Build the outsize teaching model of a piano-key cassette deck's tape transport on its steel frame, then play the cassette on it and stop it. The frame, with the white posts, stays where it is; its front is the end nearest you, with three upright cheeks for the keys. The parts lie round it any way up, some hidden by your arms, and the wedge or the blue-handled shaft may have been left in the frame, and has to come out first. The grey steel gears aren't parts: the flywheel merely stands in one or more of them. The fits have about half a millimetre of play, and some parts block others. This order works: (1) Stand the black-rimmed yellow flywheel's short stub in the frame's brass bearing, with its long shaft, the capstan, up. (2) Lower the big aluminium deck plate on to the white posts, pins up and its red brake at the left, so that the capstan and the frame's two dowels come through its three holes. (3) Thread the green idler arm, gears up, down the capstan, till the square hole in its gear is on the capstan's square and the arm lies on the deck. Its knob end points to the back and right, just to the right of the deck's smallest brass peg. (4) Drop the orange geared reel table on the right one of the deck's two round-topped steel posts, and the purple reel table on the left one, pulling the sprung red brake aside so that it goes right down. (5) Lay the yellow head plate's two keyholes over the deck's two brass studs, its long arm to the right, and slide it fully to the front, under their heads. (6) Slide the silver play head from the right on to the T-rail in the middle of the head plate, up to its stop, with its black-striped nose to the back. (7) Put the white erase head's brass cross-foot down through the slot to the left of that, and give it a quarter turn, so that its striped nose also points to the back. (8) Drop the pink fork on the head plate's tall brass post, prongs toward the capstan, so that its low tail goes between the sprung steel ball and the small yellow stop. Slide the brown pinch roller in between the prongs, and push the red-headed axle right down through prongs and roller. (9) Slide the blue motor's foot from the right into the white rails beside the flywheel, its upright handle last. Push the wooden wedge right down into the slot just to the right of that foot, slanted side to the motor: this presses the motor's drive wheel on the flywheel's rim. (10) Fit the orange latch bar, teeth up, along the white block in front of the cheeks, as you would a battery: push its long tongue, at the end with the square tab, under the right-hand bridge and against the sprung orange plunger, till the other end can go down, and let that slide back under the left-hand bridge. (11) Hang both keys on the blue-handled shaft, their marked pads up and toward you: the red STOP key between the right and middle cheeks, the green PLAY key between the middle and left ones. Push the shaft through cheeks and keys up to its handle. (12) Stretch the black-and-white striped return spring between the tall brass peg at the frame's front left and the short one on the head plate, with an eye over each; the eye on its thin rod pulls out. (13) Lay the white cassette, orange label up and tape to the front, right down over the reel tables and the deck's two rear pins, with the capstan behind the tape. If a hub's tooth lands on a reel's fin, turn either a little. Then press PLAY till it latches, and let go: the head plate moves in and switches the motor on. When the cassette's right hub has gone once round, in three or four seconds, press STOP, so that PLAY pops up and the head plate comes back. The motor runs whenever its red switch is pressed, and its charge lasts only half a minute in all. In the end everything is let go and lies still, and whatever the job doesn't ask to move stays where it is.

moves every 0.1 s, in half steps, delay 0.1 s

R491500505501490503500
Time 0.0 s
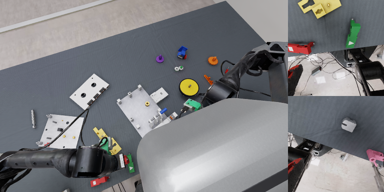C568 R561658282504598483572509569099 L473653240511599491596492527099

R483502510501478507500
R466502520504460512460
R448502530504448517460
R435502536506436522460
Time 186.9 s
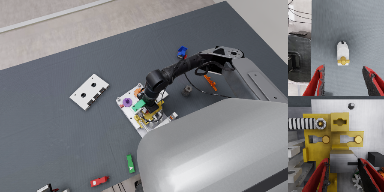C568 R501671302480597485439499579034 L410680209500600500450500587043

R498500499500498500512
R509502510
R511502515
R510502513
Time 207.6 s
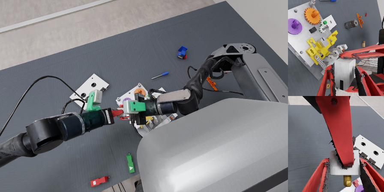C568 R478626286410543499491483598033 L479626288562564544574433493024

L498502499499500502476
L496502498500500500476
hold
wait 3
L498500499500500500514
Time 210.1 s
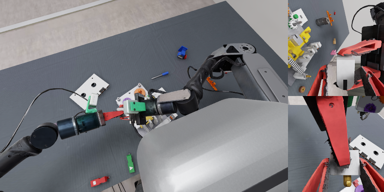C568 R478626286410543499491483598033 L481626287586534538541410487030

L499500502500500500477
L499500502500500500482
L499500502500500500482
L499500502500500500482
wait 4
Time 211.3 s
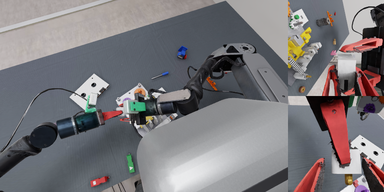C568 R477626286410543499491483598044 L480626287586534539541410487018

L503498497
hold
R513494499
R529486499
R547478502
R557472509
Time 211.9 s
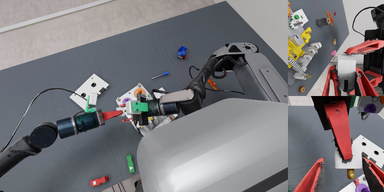C568 R481625285410543499491484598044 L480626287586534539541410487017

R557472509
R550472510
R531482509
R513492505
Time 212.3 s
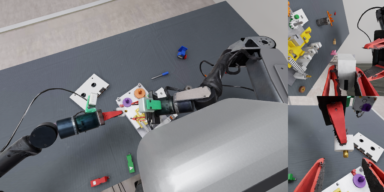C568 R490621286410543500491483598044 L480626287586534538541410487017

R504498502
hold
hold
R520508498500498496500 L504512502502506510490
R539518499501496492500 L507524503507512520490
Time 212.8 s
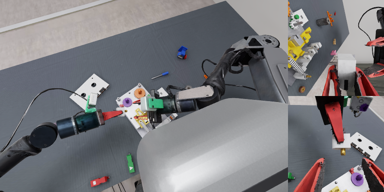C568 R491620286410544500492483598044 L480627287586535538542410487017

R573538502502496484500 L519546506511526537490
R597552506502496479500 L524562510513536551490
R614562507501494477500 L531572515516544561490
R624568510500496474500 L535578515518548566490
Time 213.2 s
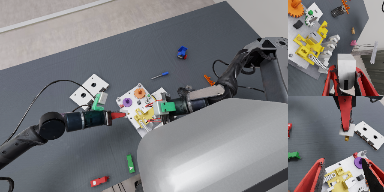C568 R505627285415553496483481597044 L482637288578557527563428470017

R627570512501498472500 L539580516520548567490
R630568511501498472500 L541580515520550567490
R629568508498498473500 L540578514518550566490
R631568507498498473500 L543578511515548563490
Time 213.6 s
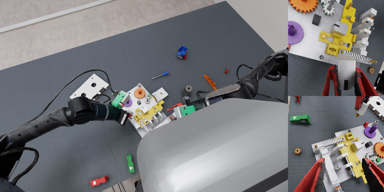C568 R528640285427568492473482595044 L485654292548586517574470440018

R631570507499500471500 L541564506512538548490
R632570505499500471500 L537552505510532539490
R631570503499498471500 L521542502504518521490
R633570503500500470500 L516536498500508506490
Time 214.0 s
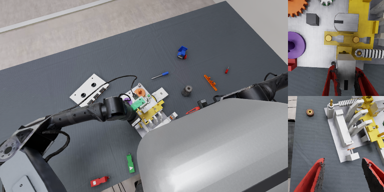C568 R552653285440580489464486592044 L490666294521596516563499423018

R634572506500500470500 L505522498
R636572502500500470500 L498510499
R636572501500500470500
R637572499500498470500
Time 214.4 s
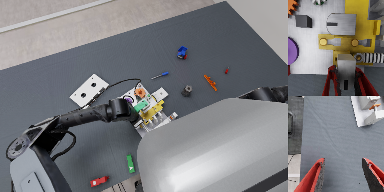C568 R575665286456589489457490590044 L491669293520597515562500421018

R629568497500498470500
R621562496499498471500
R592546493498498480500
R568534494498500484500
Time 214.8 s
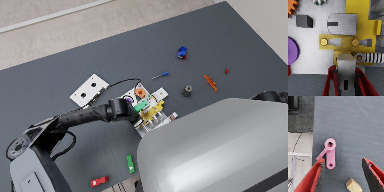C568 R597677286472595488453497588044 L491669293520597515562500421018

R536518496499500491500
R516508498
R509504499
R506504500
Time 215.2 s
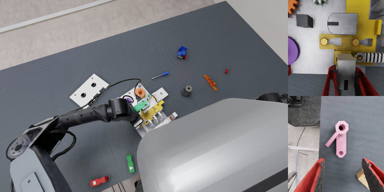C568 R603680285477597488453500588044 L491669294520597515562500421018

R506504500
R506502502
R504502502
hold
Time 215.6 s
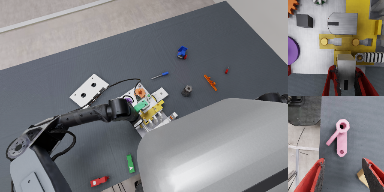C568 R603680285477597488453500588044 L491669294520597515562500421018

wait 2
L500502500
L502504501
L500506500503502499490
L501506498
L501506498
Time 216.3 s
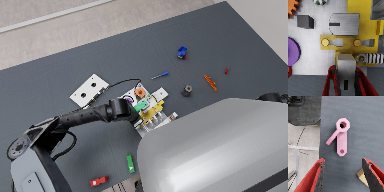C568 R603680285477597488453500588044 L491670294520597516561501421018

hold
L500504500
L500504500
L501504498
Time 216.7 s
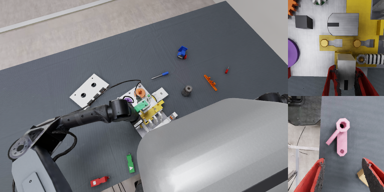C568 R603680285477597488453500588044 L491671294520597516561501421018

L501504498
L498506499
L500506500
L500508500
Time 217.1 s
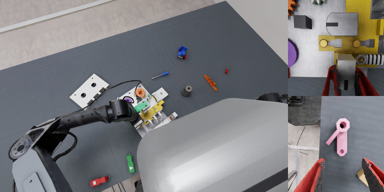C568 R603680285477597488453500588044 L491671294520597516560501420018

L501508498
L501508498
L500506500
L502506501
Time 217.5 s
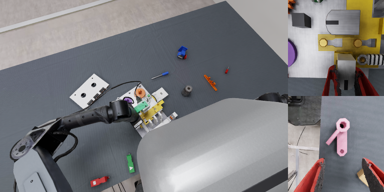C568 R603680285477597488453500588044 L491673294520597516561501421018

L502504501
L502506501
L500506500
L500506500
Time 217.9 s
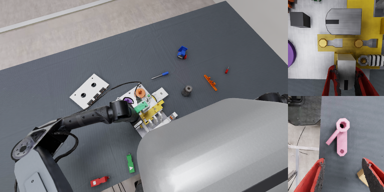C568 R603680285477597488453500588044 L491674294520597516561501421018

L500504500
L502506501
L502506501
L500506500
L500506500
L500506500
L500506500
L500506500
L500504500
L502504501
L503506499
L501504498498512499490
L500504500498524499490
L500502500496542498490
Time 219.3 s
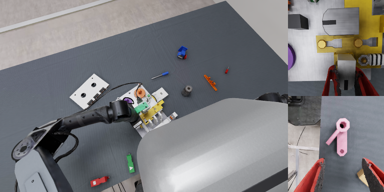C568 R603680285477597488453500588044 L491674294520597515555501416018

L501502498496558498490
L500502500496568498490
L497502501497574501490
L499502502497576501490
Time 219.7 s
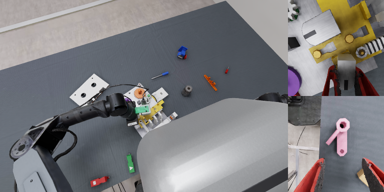C568 R603680285477597488453500588044 L491674294525597504511501401018

L500502500497578501490
L500502500497578501490
L502502501497578503490
L502502501498570504490
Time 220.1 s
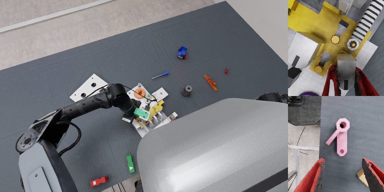C568 R603680285477597488453500588044 L491674294523597489454501411018

L503502499499562502490
L503502499498546499490
L501502498497530501490
L501502498499514502490
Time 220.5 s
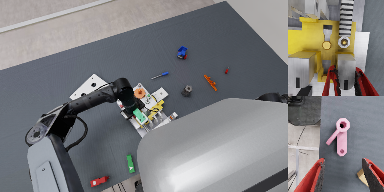C568 R603680285477597488453500588044 L491674294516597481423501437018

hold
hold
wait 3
L499502497500500500514
L499502497500500500514
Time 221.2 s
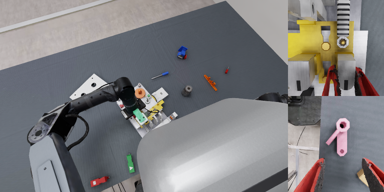C568 R603680285477597488453500588044 L491674295515597481420500440018

L499502497498500499512
L499496502
L499494502
L499496502
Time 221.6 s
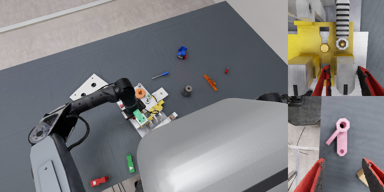C568 R603680285477597488453500588044 L491675294515597481420500440031

hold
hold
hold
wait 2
R496522498500500500490
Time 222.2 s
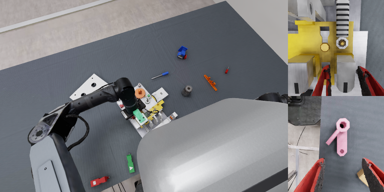C568 R603680285477597488453500588044 L491675294515597480420500440031

R491544496502500501490
R485554489499498502495
R482552482
R485540485
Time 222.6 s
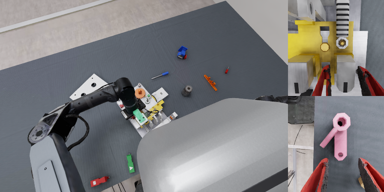C568 R603687286478597491453498588035 L491675294515597480420500440031

R486530486
R490516492
R492506494
R494502498499502502465
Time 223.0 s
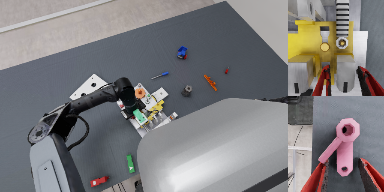C568 R602692285478597489453499588035 L491675294515597480420500440031

R496500498499502502465
R497500497500500500480
R496500498500500500484
R496500498499500502484
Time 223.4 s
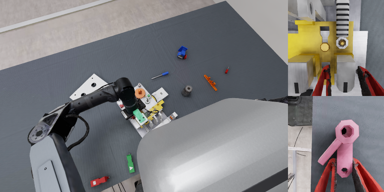C568 R601692284477597489454499589016 L491674294515597480420500440031

R496500498500498500484
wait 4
R495486502502496501490 L498484504
R491472505504494502490 L497468507
R468458515516474509490 L493454512
R448452526524456514490 L493448512500498500500
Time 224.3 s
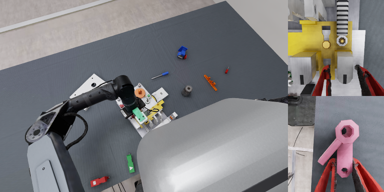C568 R599690284477597490449497586016 L491670295515597480420500440031

R421442534535440519490 L496454514493478497500
R405434541543432522490 L498464516484460496500
R392428541547428522490 L498470521474440494507
R394428542550428521490 L499472523468426493507
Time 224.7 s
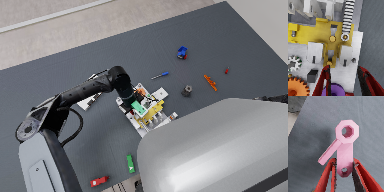C568 R586679290468595501420472553016 L491662297522594475433496426032

R389426543552426520490 L499470528463422495500
R390428541556428517490 L497470527461422495500
R388426540558430516490 L499470528458424496500
R388426535559432514490 L500468526456426497500
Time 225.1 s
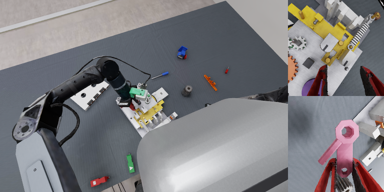C568 R567667298454588515411454494016 L492656302541585468480474406037

R388424535562434513490 L497470527454428496500
R388424534563434511490 L500470526452428495500
R388424534566436508490 L497472527448428496500
R390424536569440507490 L496472526448432496500
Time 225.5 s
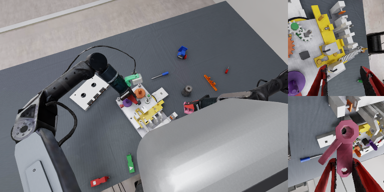C568 R547654305439576525430465437016 L492649307561572467526443422037

R390426534569442507490 L498474525446434495500
R391426537571446506490 L499474523442436493500
R393426538574450505490 L496474524440436492500
R390426534574450505490 L496476524440438492500
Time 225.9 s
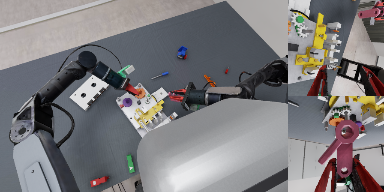C568 R527641312426559532463504407016 L493642312577557473550419470037

R399432529569456505490 L494474524437440489500
R412436528563464505490 L494474524436442486500
R435454521546476504490 L494476524434444486500
R454466516531484504490 L493476521435446484500
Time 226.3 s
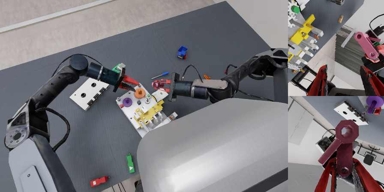C568 R509629318416543533489547412016 L493636318590542488543415531037

R477482508514492502490 L497476518436452482500
R493490506 L495476517437454480500
R498494504 L503486514452466484500
R500496504 L510494508468476489500
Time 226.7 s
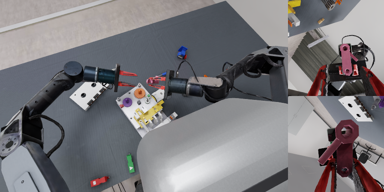C568 R505626319413538532493555416016 L493630323596528504515436575037

R500496504 L526504504482488492500
R502496505 L538510498493498497500
R500498504 L527510498
R501498503 L519504495
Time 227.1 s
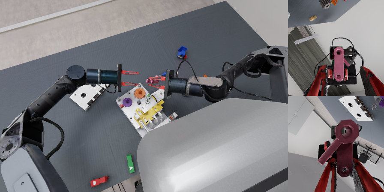C568 R505626319413538532493555417016 L497630324596524510506444583037

L508504497
L503504497
L503504497
L503504497
L503502497
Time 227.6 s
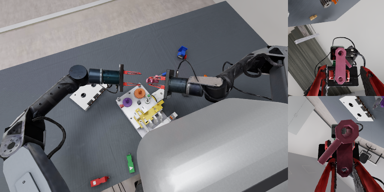C568 R505625319413538532493555417016 L498631324597524509506444583037

hold
hold
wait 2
L522506500500500500494
L541510500502500501494
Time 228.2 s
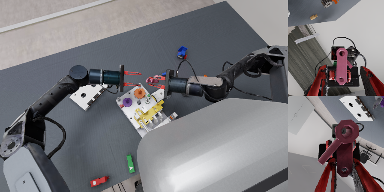C568 R505625319413538532493555417016 L498631324596525509506445583036

L554512496
L553510498
L539508501
L530506502
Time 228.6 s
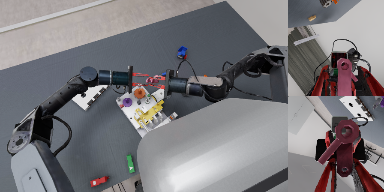C568 R505625319413538532493555417016 L507633324596525510506444583032

L514504502
L506502500
L500500500500500500468
L497500501500500500468
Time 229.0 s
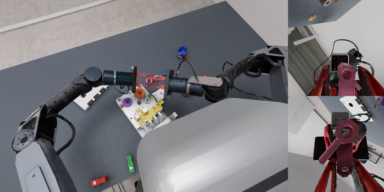C568 R505625319413538532493555417016 L510634324596525509507444583025

L497500501500500500482
L500500500500500500482
L500500500500500500482
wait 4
R500500500500500500514
R500500500500500500512
R500502500500500500510
